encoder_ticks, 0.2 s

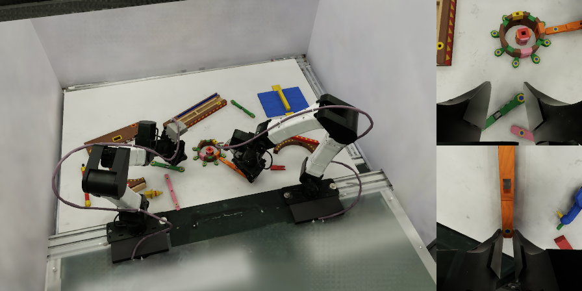R joints 61 79 36 -34 6 21, 108 -121 22, 20 15 -97, 62 -78 1, 14. L joints -22 73 22 13 35 24, 244 116 70, 39 -77 -51, -89 -45 0, 50. Camera -595 162 1148, 61 -14 -78, -22 -98 0
2743,2947,2457,1665,2113,2292,14,1796,2873,2298,2191,2448,2324,50

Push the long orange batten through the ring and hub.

2731,2956,2468,1657,2103,2286,0,1796,2873,2298,2191,2448,2324,50
